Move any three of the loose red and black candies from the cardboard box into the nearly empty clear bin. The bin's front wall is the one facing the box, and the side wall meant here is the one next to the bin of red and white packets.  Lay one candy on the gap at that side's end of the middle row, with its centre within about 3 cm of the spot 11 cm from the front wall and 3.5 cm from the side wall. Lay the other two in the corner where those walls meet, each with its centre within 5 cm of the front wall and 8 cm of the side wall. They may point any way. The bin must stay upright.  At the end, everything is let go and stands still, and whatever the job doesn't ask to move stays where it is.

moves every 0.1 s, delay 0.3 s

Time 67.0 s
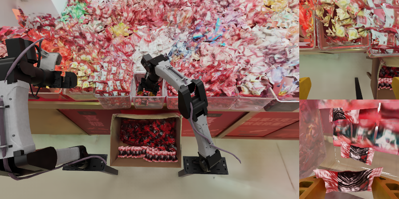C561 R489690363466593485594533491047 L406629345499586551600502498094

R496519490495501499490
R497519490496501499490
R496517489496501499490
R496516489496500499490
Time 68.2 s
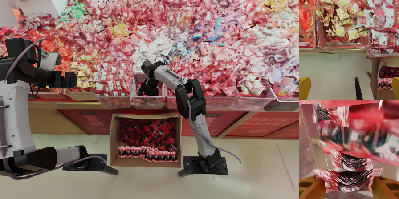C561 R489699361465592481594533490047 L406629345499586551600502498094

R498504496
R500503498
hold
hold
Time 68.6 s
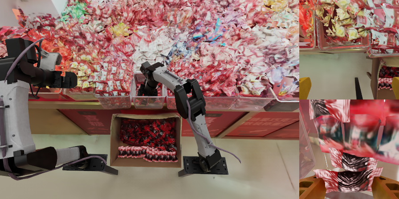C561 R488700359466592479594532489047 L406629345499586551600502498094

hold
hold
R500499501500499500514
R500499501500499500509
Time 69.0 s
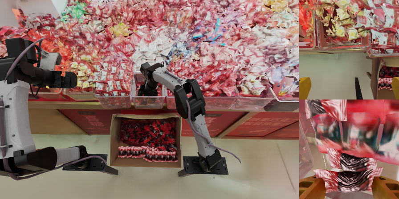C561 R488701359466592479594532488047 L406629345499586551600502498094

R500499501500500500505
R500497501
R498494504
R497491507502500501500
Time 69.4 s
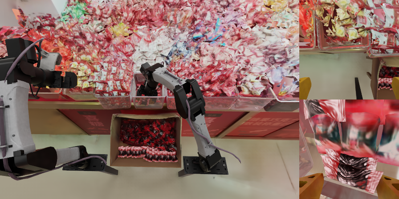C561 R488701358466592479594532488057 L406629345499586551600502498094

R497486511503500501500
R498482511504500501500
R502474514506500502500
R506467516507500502500
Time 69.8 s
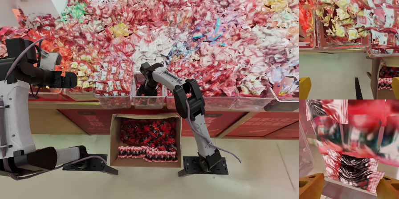C561 R488700359466592479594532488056 L406629345499586551600502498094

R509452518512500502500
R510437522517499502500
R511426520523499501500
R508416519528499502500
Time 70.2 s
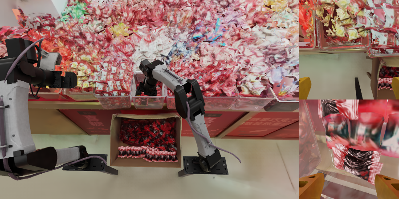C561 R487696360466592479594532489056 L406629345499586551600502498094

R507415515530500501500
R507419512530500500500
R505443508522500499500
R504462507515500499500
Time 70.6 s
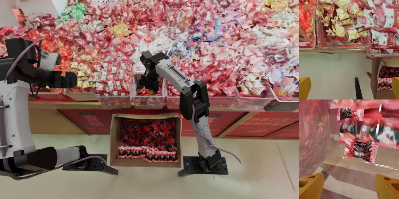C561 R489680364466594493594534493056 L406629345499586551600502498094

R505477507510501499500
R505481506508501500500
R504481505508500500500
R503481505507500501500
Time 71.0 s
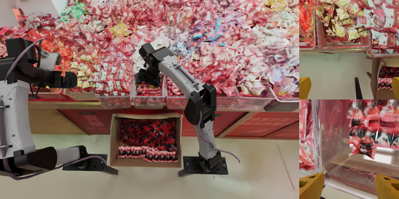C561 R490668365467594508594533500056 L406629345499586551600502498094

R502481504507500501500
R501484503505500502500
R500489502504499501500
R499495501
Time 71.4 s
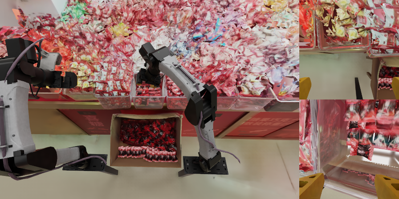C561 R491666365468594510595532500056 L406629345499586551600502498094

hold
hold
hold
hold
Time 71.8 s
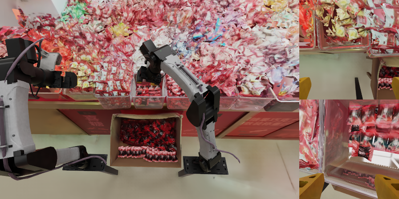C561 R491663366467593514594533501056 L406629345499586551600502498094

hold
hold
R500502500
hold
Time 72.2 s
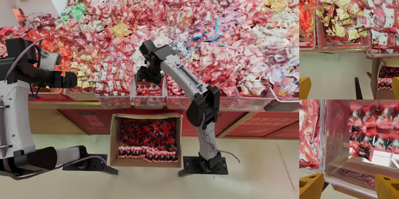C561 R491662366467593515594533502056 L406629345499586551600502498094

R500502500
R500502500
hold
R500502500
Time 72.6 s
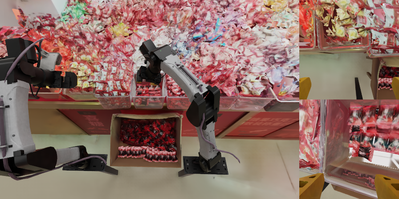C561 R491662366467593515594533502056 L406629345499586551600502498094

hold
hold
hold
hold
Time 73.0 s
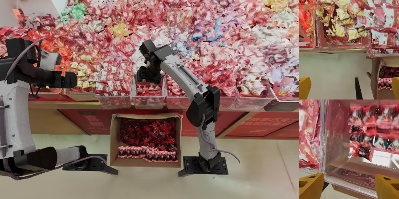C561 R491662366467593515594533502056 L406629345499586551600502498094

done
